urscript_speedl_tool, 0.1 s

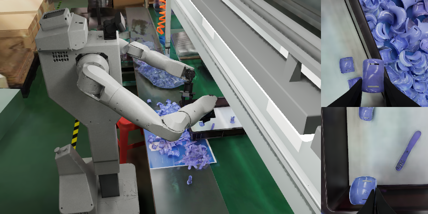R 269 1180 1567, -5 93 37, 99 0 13, 2. L 171 1178 1739, -10 93 -36, -97 -2 22, 27. Camera 1304, 0 56 83, 100 0 0

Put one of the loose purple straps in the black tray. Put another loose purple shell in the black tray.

speedl(in_tool([0.036, -0.019, 0.067, 0.00, 0.00, 0.00]), a=5) # right
rq_move(255) # right
speedl(in_tool([-0.077, -0.073, -0.028, 0.10, -0.05, -0.27]), a=5) # left
rq_move(221) # left
